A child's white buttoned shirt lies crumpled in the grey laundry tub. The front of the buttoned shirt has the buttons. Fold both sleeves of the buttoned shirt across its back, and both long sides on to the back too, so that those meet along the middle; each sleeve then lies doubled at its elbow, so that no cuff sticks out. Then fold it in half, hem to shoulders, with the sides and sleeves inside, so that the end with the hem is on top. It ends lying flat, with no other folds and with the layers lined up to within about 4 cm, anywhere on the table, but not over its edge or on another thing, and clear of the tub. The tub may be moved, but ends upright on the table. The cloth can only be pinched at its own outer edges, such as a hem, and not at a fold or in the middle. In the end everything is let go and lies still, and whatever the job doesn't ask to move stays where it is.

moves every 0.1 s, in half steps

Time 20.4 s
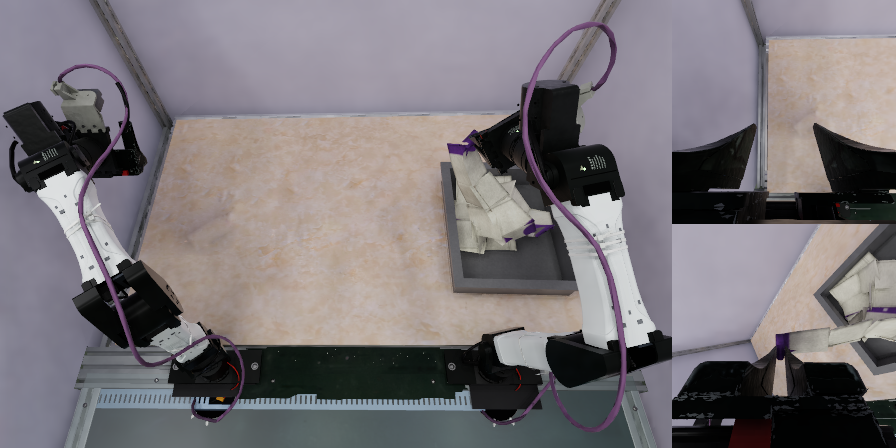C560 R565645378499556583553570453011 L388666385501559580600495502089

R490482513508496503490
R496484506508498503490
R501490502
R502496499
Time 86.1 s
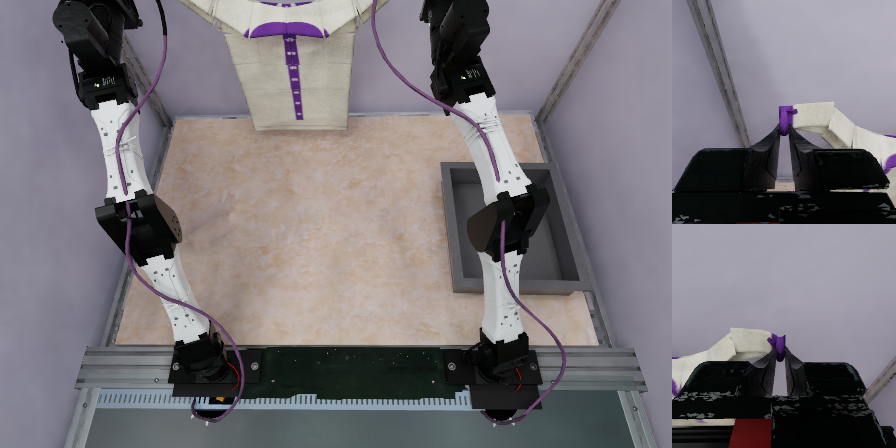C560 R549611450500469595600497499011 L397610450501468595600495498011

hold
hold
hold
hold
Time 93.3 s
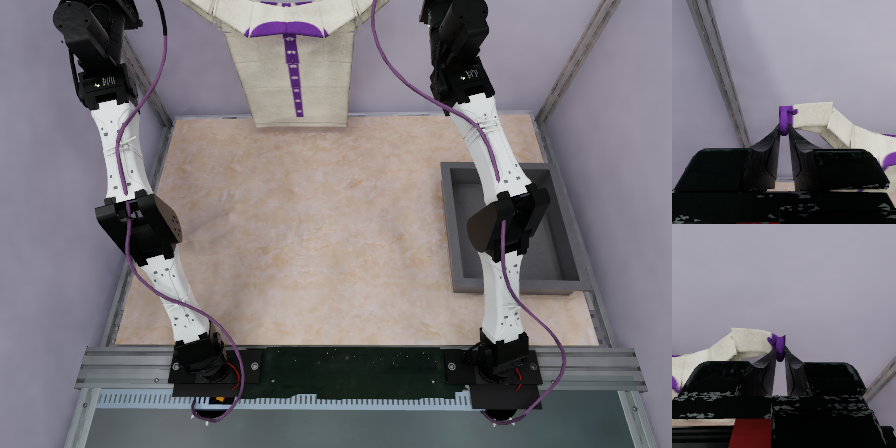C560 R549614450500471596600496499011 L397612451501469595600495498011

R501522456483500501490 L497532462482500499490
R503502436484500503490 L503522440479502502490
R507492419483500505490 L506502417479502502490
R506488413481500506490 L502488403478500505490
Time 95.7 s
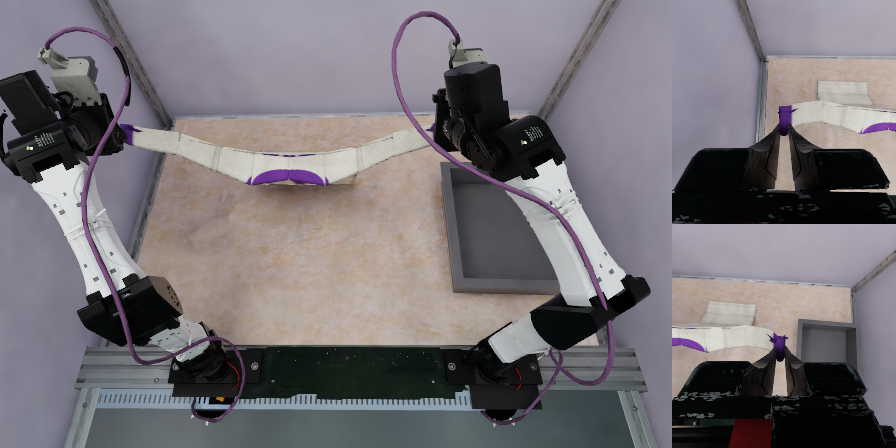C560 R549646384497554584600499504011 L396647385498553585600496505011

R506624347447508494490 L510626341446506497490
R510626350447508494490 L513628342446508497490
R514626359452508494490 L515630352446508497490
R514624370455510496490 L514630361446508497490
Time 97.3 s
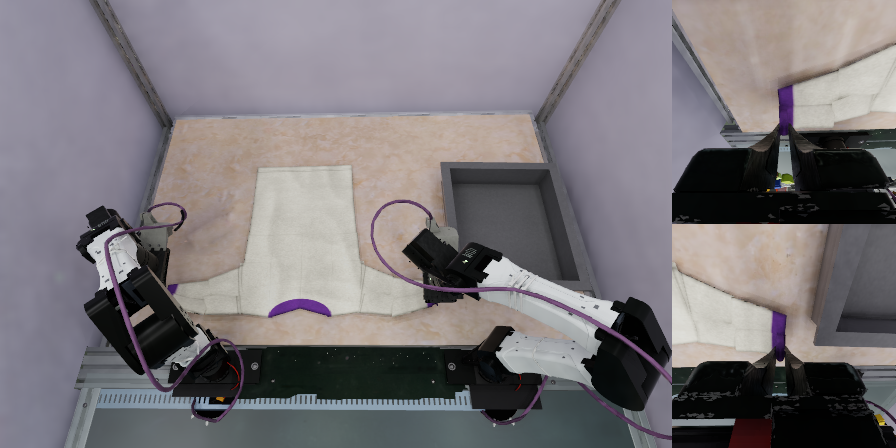C560 R552725330502593536600498501011 L396726331502599510600498503011

R487534495 L501542487490496502490
R491520495 L506526484491496499490
R495512493 L512518482492496497490
R501510491496500495490 L517516480491496495490
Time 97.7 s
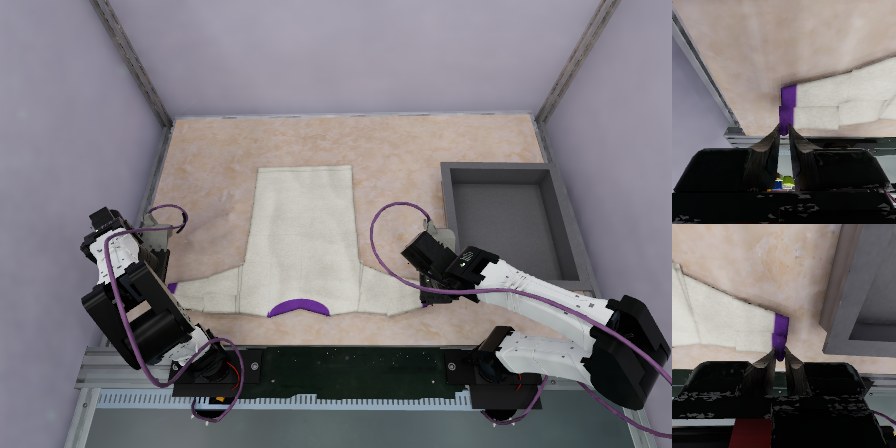C560 R550726331499593537600501501011 L394728332498599510600502503011

R505512487495500493490 L519516479491496493490
R507512486492500492490 L520516476491496493490
R507512486494498492490 L519514479492498492490
R507508491495498493490 L514508483493498494490
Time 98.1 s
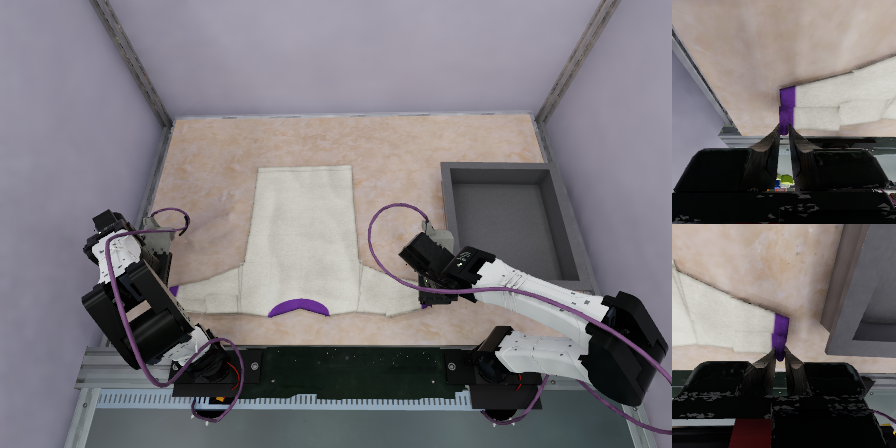C560 R550728330500593536600500501011 L396730330500600508600500504011

R508504492 L509502490
R508502494 L505500496
R507500495 L505500496
R506500498 L505500496
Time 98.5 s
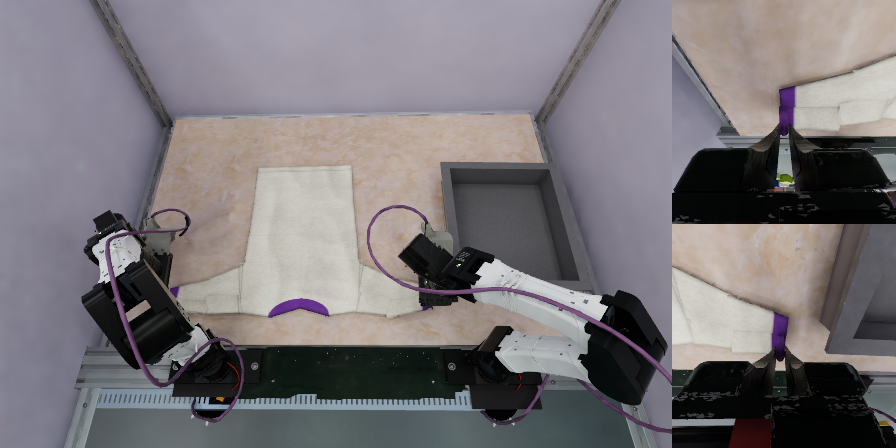C560 R550728329501594534600499501011 L396730330500600507600500505011

L505500496
hold
hold
hold
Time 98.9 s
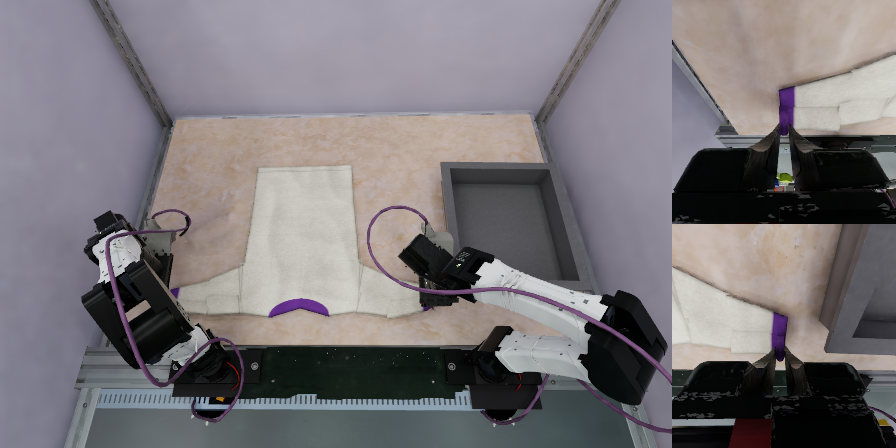C560 R551728329501594534600498501011 L397730329501600506600499505011

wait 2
R491470510509502501490 L508470508517502499490
R480440519515502500490 L518438516532502499490
R471412528522502501490 L539396525546502502490
R462392538530504504490 L555366531554502503490
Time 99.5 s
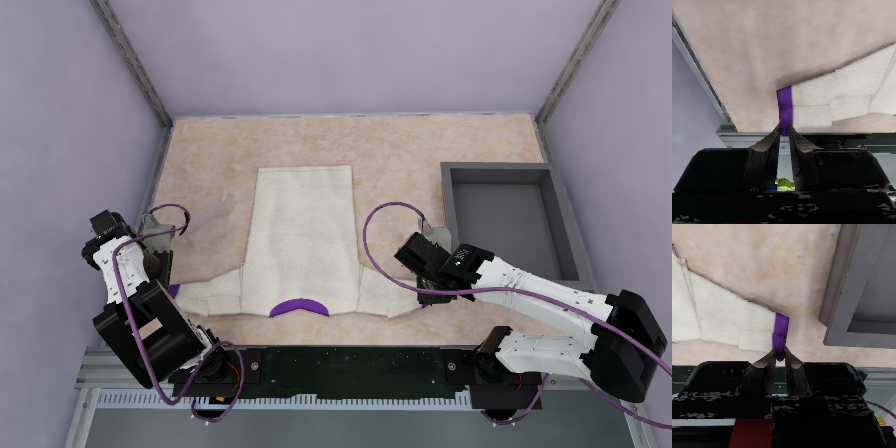C560 R548721331501592539600498503011 L400722330499598518600500504011

R473412533525506502490 L579352531546502506490
R488436523519506498490 L598348532535502507490
R498462516510506498490 L626368520522500510490
R500476511508506499490 L633386502512492517490
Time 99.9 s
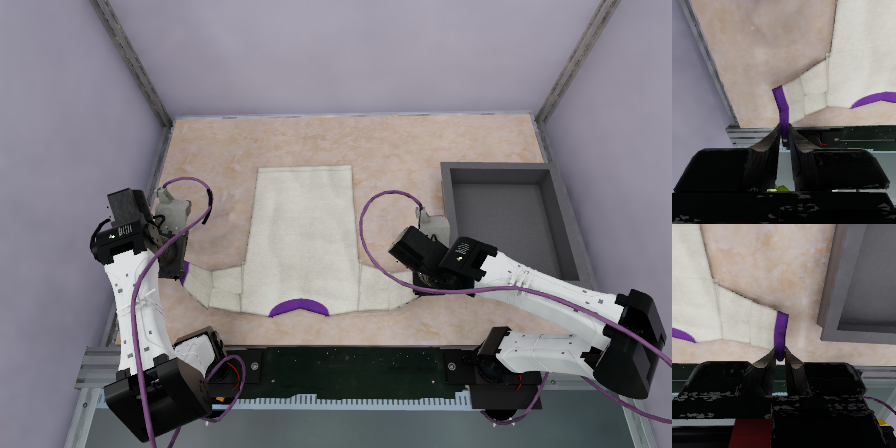C560 R546714333502589545600497502011 L417701336497593536600506493011

R496482511507504501490 L639418488505482526490
R494482511506504504490 L634438484503472533490
R492482512506502504490 L628468489508462540490
R492482512506502504490 L624490499514454544490
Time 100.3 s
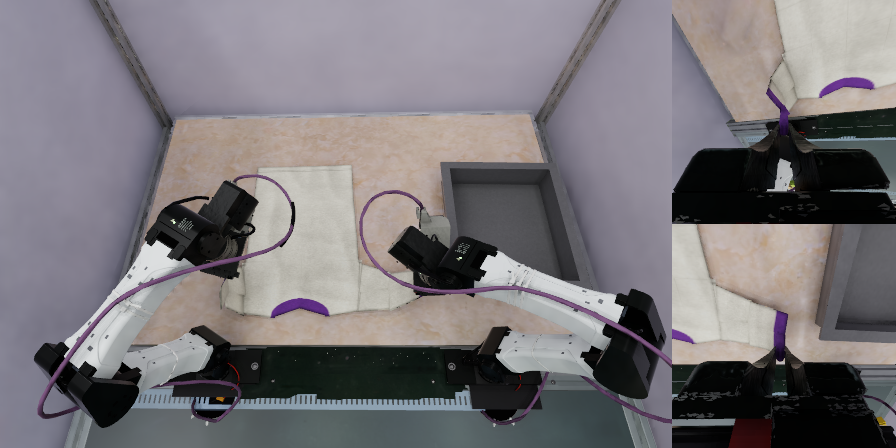C560 R546713333502589546600497502011 L444694332487593534596520482011

R492484512506502504490 L619522510519454544490
R495488509505502502490 L620538516527460538490
R498494505 L610554518530468530490
R499496503 L605564520528476525490
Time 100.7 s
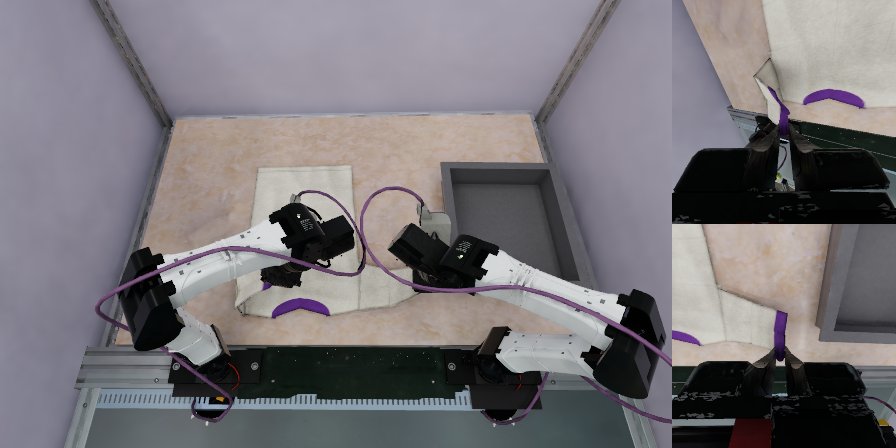C560 R545711334502588548600498500011 L464704331459585532589545492011

L585560520525482518490
L569552523521486513490
L545526524520490502490
L532508523518494497490
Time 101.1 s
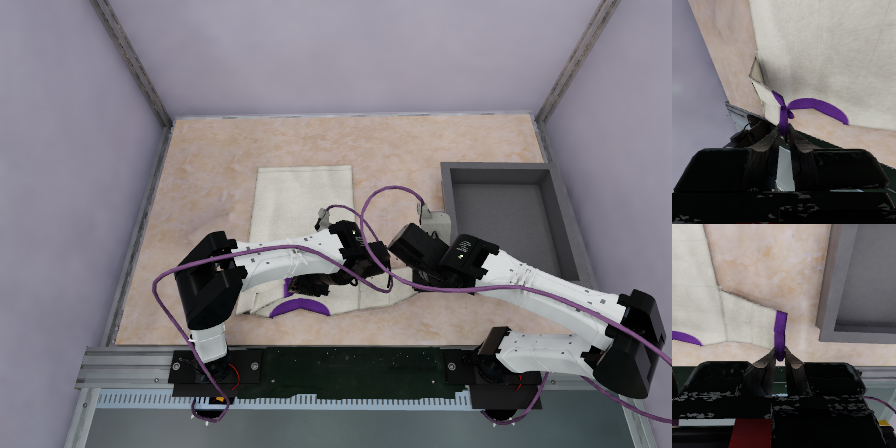C560 R545711335502588548600498500011 L472714331448579533583555499011

L519490524516496491519
L515480524515498489519
L515480524513500490528
L514480522513500490513
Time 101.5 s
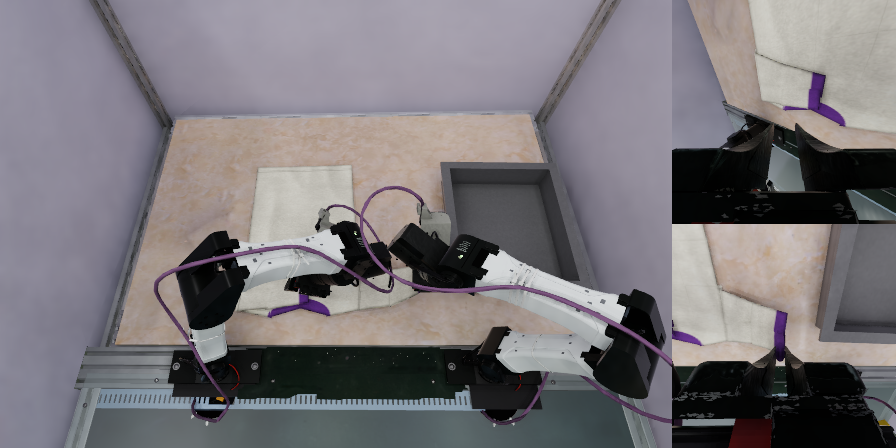C560 R545711335502588548600498500011 L473715331448579533584555500036

L512480523513500490508
L512480523513500490500
L512480523513500490500
L512480523514500492500
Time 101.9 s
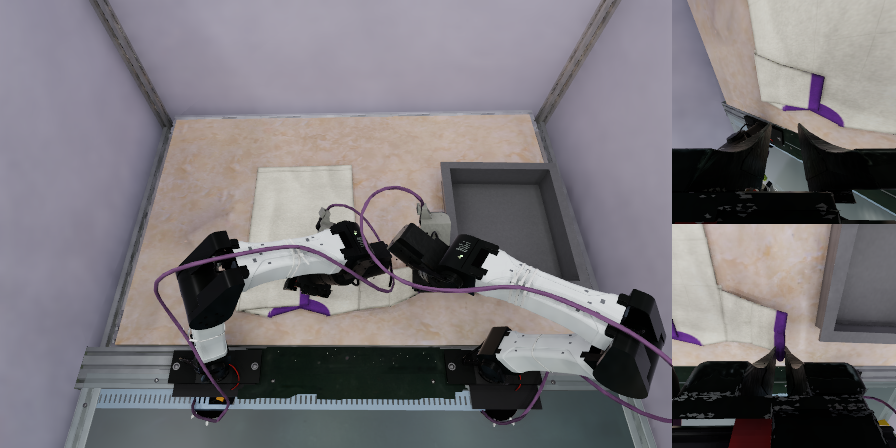C560 R545711335502588548600498500011 L474714332449579534584554501040

L511482519512500493500
L508484514508500494500
L503492507
L499496503
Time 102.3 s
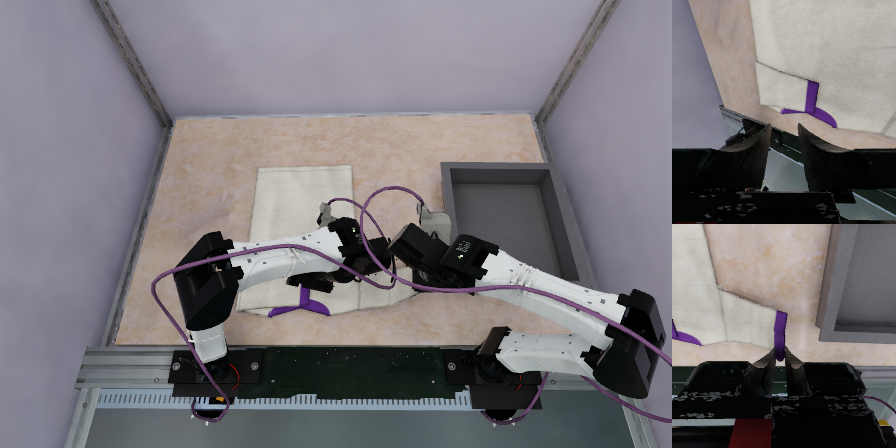C560 R545711335502588548600498500011 L475712334452579538586551503040

hold
hold
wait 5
L488496507496500485500
L478492514494498470500
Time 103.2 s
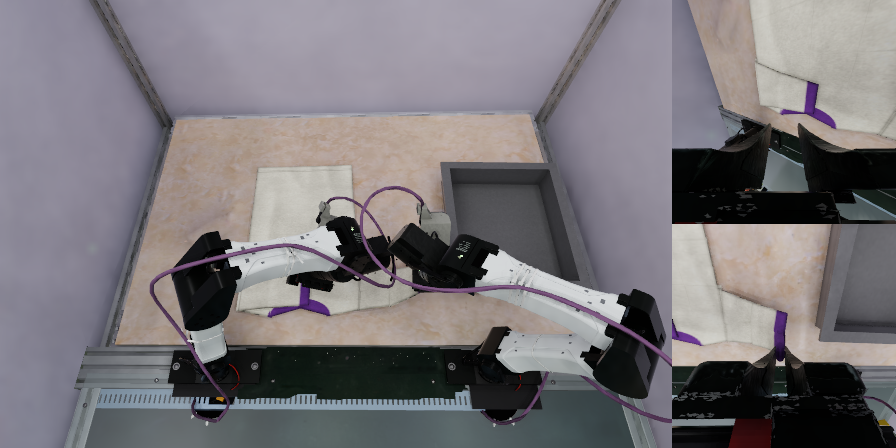C560 R545711335502588548600498500011 L475711335454580539588548504040

L457492532487498454500
L446498541482500447500
R491492499 L437520562476506449500
R482482499 L435538576475512452500
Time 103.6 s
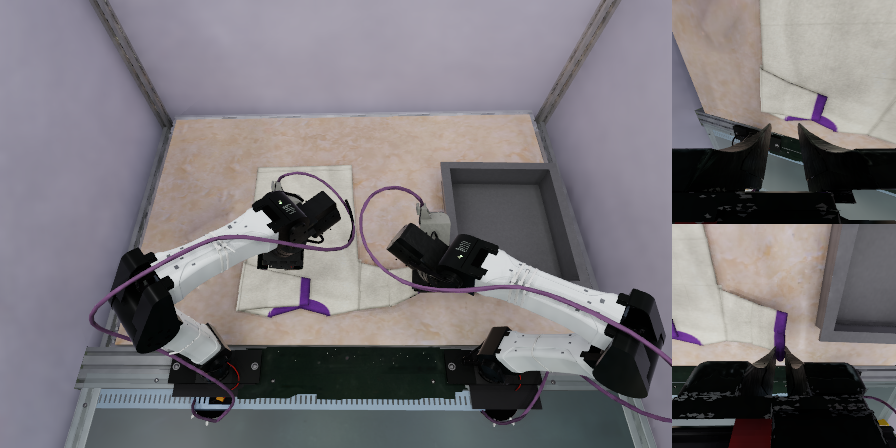C560 R545711334502588548600497501011 L461708343472591532596525513040

R456454499 L432558595472518460500
R439434500 L431568608473522464500
R411416501 L438572614477528466500
R399412498498506494490 L441580612478530468500
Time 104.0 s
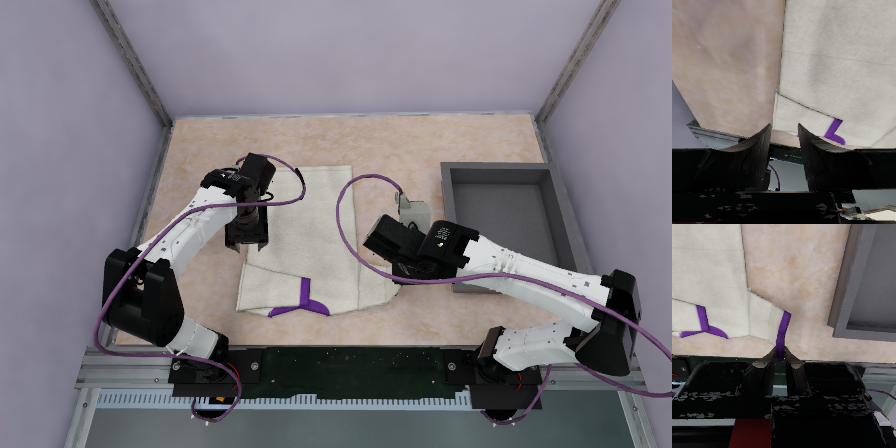C560 R531699335498587548600500504011 L444716357485597518598512516040

R385428497497506488490 L463578596485530470500
R378446496497508484490 L479566587493528473500
R378478494498508479490 L502550565501524478500
R377498496499510477490 L516542548504522483500
